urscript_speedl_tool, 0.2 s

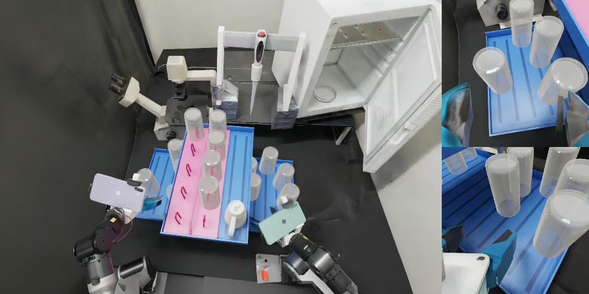R 143 919 304, -36 62 69, 88 0 47, 80. L -284 822 353, 15 69 71, 96 5 -26, 85. Camera 993, -1 83 56, 100 1 0

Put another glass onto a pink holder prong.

speedl(in_tool([0.068, 0.014, -0.026, -0.10, -0.09, -0.17]), a=5) # right
rq_move(63) # right
speedl(in_tool([-0.122, 0.038, 0.036, 0.12, 0.08, 0.21]), a=5) # left
rq_move(68) # left
